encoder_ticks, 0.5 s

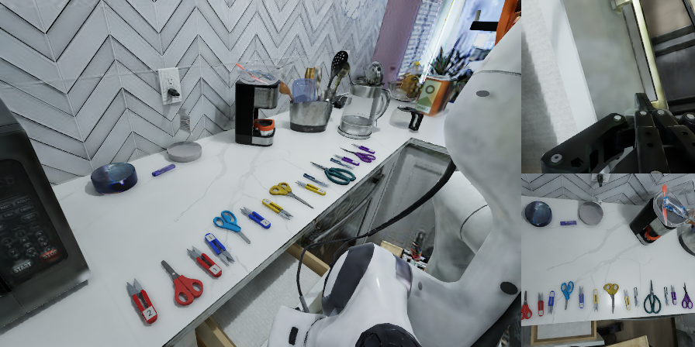R joints 36 -6 27 -161 -41 141 34, 212 246 -86, 31 -33 -89, -82 38 -43, 0. Camera 152 512 478, 48 -70 -53, -81 -59 5
2453,1978,2350,215,1580,3654,2440,0

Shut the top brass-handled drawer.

2455,2167,2367,329,1217,3399,2716,0
